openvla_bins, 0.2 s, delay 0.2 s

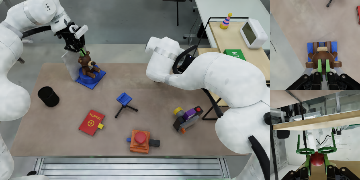R 371 -78 806, 92 38 13, 26 -82 51, 31. L -281 -197 908, 35 66 66, -48 73 -48, 9. Camera 879, 2 -53 -85

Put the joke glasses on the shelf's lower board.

144 129 129 128 128 129 0 128 128 128 128 128 128 1
